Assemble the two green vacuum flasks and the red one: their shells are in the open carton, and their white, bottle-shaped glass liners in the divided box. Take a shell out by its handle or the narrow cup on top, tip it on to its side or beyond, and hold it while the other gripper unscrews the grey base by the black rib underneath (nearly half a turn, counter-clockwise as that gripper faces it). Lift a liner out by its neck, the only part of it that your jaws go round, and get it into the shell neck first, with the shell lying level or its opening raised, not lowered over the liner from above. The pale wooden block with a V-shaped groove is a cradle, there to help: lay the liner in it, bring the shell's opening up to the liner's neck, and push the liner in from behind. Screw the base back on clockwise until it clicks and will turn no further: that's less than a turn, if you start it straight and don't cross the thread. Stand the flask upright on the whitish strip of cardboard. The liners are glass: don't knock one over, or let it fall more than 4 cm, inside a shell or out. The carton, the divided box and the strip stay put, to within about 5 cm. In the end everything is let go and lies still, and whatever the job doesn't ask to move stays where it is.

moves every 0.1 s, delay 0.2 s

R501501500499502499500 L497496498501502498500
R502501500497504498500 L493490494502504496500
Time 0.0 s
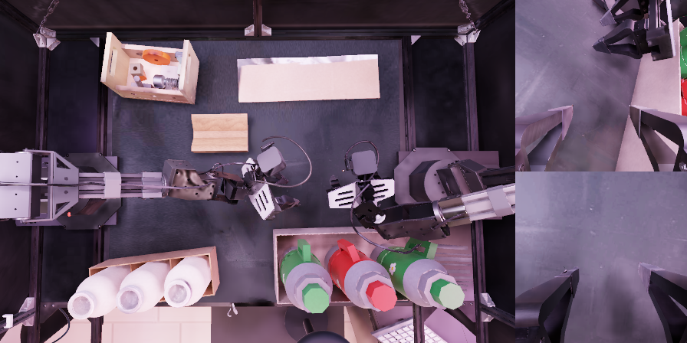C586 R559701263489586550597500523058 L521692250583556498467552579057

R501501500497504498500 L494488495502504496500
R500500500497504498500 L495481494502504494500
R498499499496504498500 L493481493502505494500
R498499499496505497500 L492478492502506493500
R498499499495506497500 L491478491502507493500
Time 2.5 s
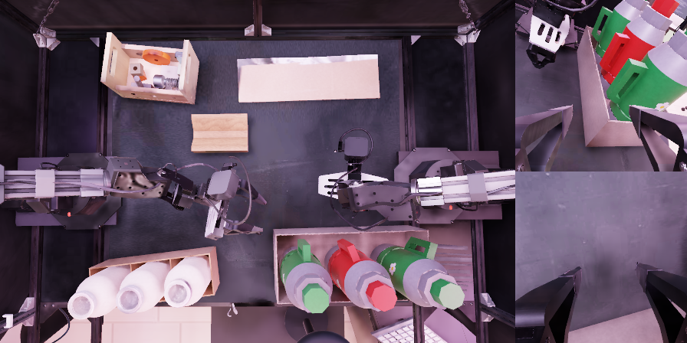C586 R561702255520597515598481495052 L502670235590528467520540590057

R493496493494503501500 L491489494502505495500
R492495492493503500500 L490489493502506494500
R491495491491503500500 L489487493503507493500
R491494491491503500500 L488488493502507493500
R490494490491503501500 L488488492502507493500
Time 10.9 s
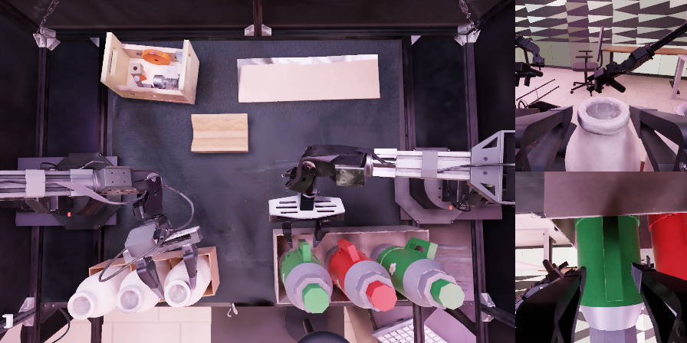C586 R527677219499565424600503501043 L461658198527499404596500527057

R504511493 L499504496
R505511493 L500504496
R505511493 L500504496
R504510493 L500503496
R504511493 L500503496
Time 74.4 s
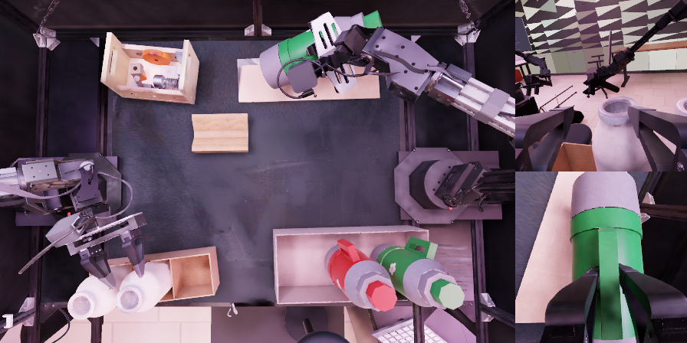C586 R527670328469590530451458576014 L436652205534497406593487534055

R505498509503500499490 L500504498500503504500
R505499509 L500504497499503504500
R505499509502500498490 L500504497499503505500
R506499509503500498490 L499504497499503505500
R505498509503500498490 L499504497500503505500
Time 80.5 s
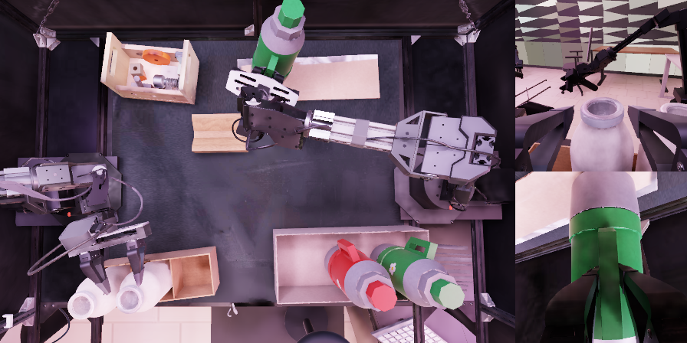C586 R504680321517576563406494532014 L435654202523500403597500523055

R503511493502496494490
R503510493503496494490
R504511494502496493490
R504511494502495493490
R504511494502495494490
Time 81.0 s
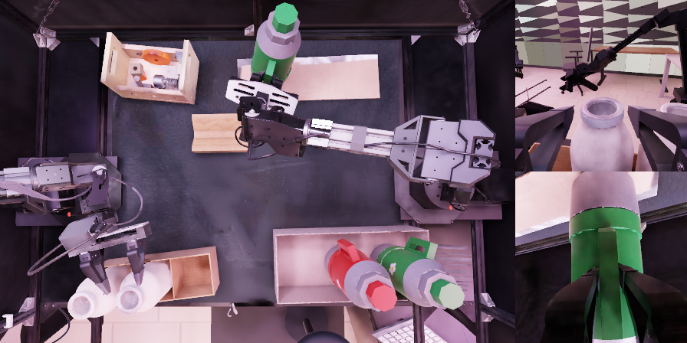C586 R503681319516573567404497526014 L435654202523500403597500523055

R504510494503496494490
R505510494502496494490
R506510494502496494490
R507509496501498495490
R506508496501498495490
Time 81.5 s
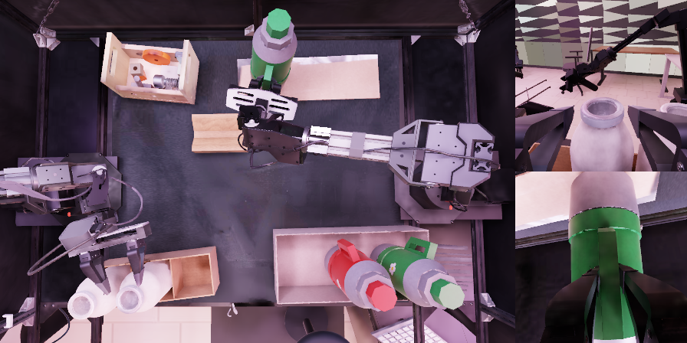C586 R502682317515570570402500520014 L435654202523500403597500523055

R507507495502497495490
R507507495502497495490
R507506497501498495490
R507505498500500496490
R507504499500500496490
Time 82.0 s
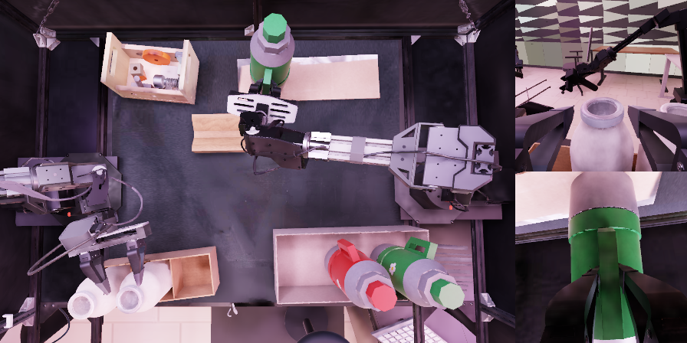C586 R502683316514568572401502517014 L435654202523500403597500523055

R507505498500500497490
R506504498
R507504498500501497490
R507504498500500497490
R507505499500501497490
R505504499
R504503499
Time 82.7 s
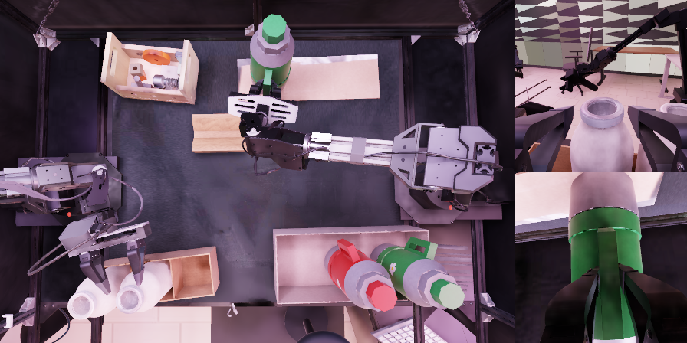C586 R503683316514568572401503516014 L435654202523500403597500523055

R503503500
R502502500
R502502501
R501502500
R500503500
hold
R500502500
R500502500
R500502500
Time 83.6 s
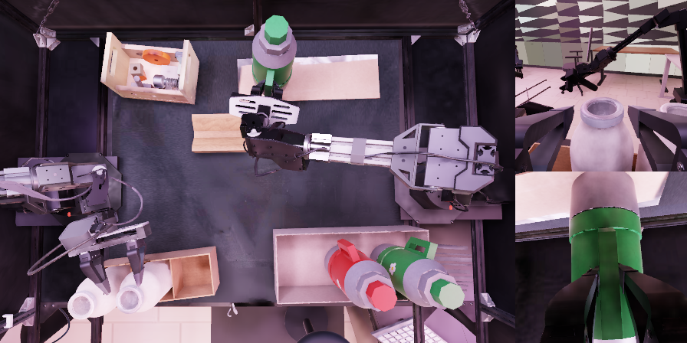C586 R504683316515567572402504517015 L435654202523500403597500523055

hold
R500502501
R500502500
hold
R500501500500499500515
R500501500500499499515
R499501500500500500511
R498498500
R498497500
R498497500
R498497500
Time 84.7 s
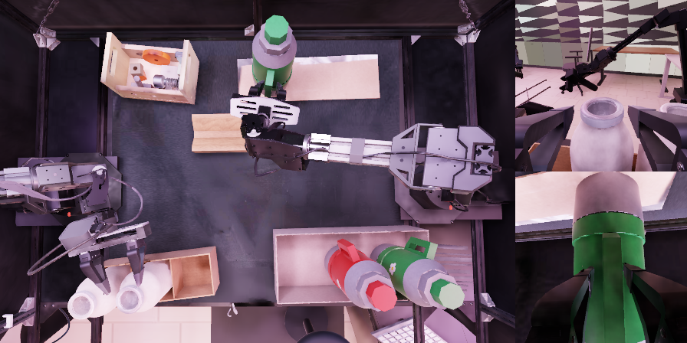C586 R505685316517568572402506517027 L435654202523500403597500523055

R497490494
R496484488
R496474477500501502512
R494466465499501503512
R497472466498503505507
R501483473496505506500
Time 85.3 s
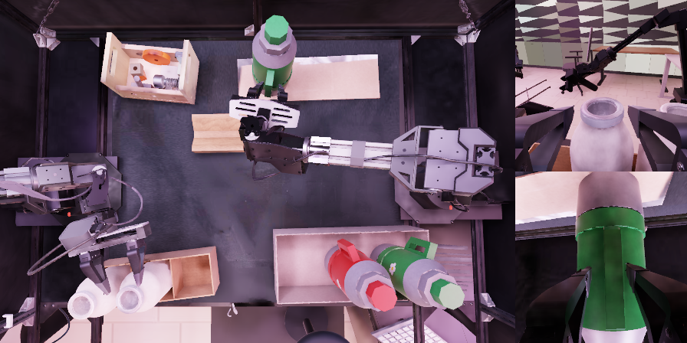C586 R504678309518568571402505520039 L435654202523500403597500523055

R504490480495507506500
R503492486497505506500
R503495486497506506500
R505499485495507507500
R509503484495509507500
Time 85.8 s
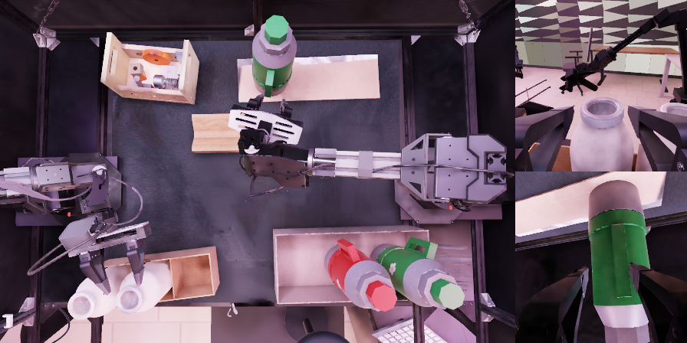C586 R506676303520572566404500529039 L435654202523500403597500523055

R508503487495508506500
R509504487495508505500
R509504486495509506500
R511505485495510506500
R509503487495509505500
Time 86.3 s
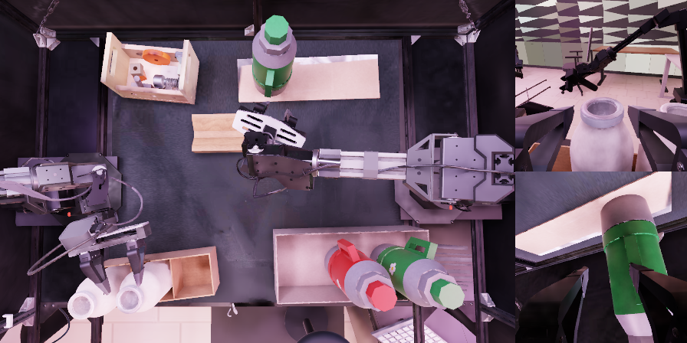C586 R510679298522579557410494544039 L435654202523500403597500523055

R509503486495509505500
R510504485495510505500
R511504485495511505500
R509503488495509504500
R510503487495509504500
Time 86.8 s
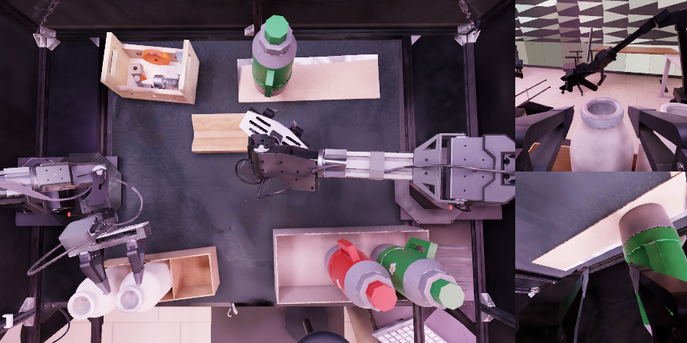C586 R514682293525584548419491557039 L434654202523500403597500523055

R511503487495511504500
R511504485495512504500
R510503488496510503500
R509503487496510503500
R510502486495511503500
